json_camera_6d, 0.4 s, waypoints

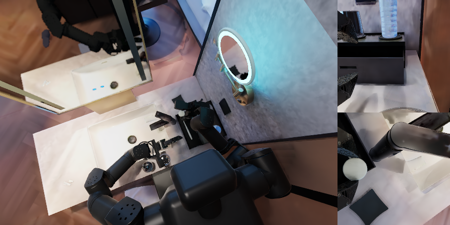R 90 8 1121, -32 16 93, 14 -97 21, 42. L 76 171 1114, 86 -24 44, -35 35 87, 56. Camera 1207, 0 -23 -97
{"right": {"position": [0.090, 0.008, 1.121], "rotation": [-0.936, -0.197, -0.292, 0.136, -0.967, 0.214], "gripper": 0.042}, "left": {"position": [0.076, 0.171, 1.114], "rotation": [0.363, 0.906, -0.216, -0.349, 0.347, 0.871], "gripper": 0.056}}

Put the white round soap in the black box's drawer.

{"right": {"position": [0.105, 0.041, 1.116], "rotation": [-0.957, -0.113, -0.269, 0.049, -0.971, 0.234], "gripper": 0.030}, "left": {"position": [0.076, 0.170, 1.114], "rotation": [0.363, 0.907, -0.216, -0.350, 0.347, 0.870], "gripper": 0.056}}
